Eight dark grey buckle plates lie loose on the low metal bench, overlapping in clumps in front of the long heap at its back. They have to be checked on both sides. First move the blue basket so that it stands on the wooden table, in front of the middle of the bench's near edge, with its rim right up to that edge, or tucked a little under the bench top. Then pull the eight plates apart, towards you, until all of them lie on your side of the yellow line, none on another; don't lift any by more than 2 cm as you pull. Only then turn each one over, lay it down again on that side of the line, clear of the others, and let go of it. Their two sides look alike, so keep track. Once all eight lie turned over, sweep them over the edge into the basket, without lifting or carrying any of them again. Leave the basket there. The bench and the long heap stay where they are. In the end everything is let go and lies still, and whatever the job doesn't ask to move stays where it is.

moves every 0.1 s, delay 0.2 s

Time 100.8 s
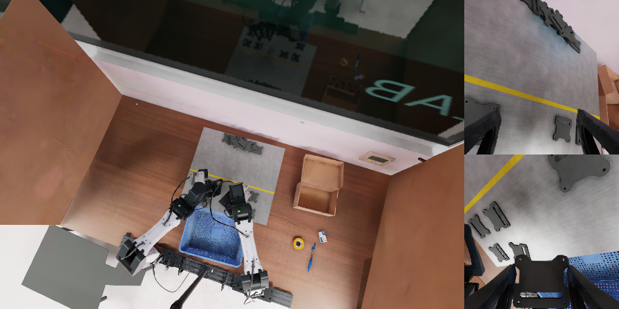C574 R493821281480593530578534447049 L478819306541570558590457489069

R534517494519481454490 L478529500505515540500
R530513495514488465490 L486528500503511528500
R524510497510493474490 L493527500502508518500
R519506499507497483490 L497528499501505511500
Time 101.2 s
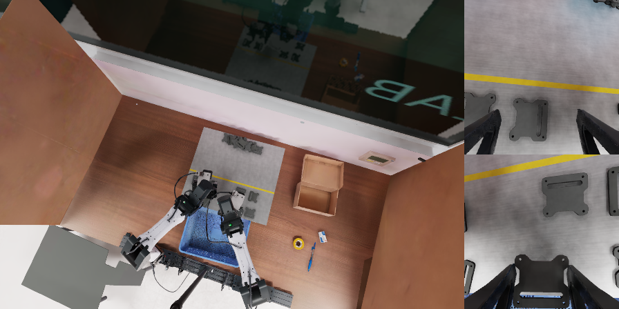C574 R499830279506589546595509470049 L471826306522579558597490476069

R514504499505499489490 L498531497499503508500
R510503499504500492490 L496536493497502508500
R508502500504501494490 L496536492496501507500
R507499500504501495490 L497531492496501507500
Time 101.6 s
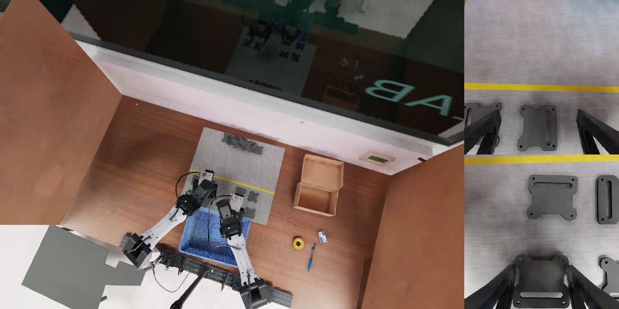C574 R501834278511587548596502473049 L471828308522577560596494474069

R507499498503502496490 L497526492496501506500
R506500497502502496490 L497524492497501506500
R506500497502502496490 L497523492497501506500
R506499497502502496490 L497523492496501506500
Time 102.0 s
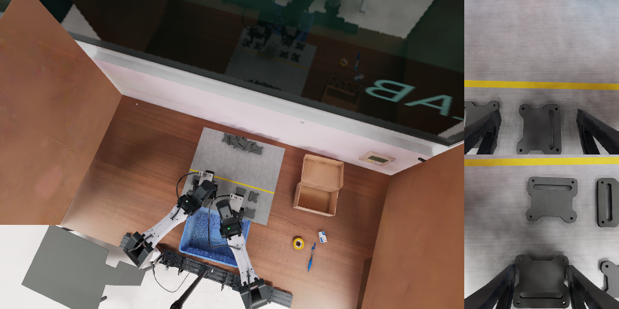C574 R501834279512586549596502473049 L471830308521577560596494474069

R506499497502502496490 L497522492496502506500
R506499498502501497490 L497519493497501505500
R505499499 L498512496498501503500
R503499500 L500504498
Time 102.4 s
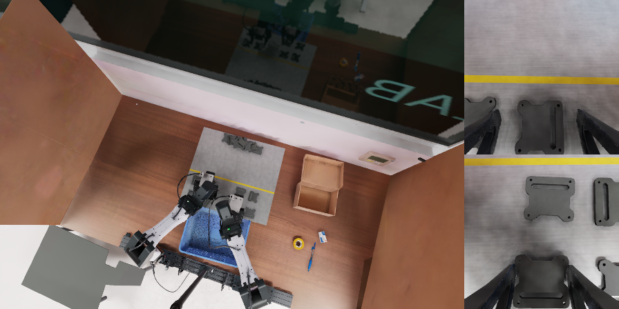C574 R502834278514585550596500473049 L471834306518580558596498473069

L500504499
L500504499
L500503499
L500504499
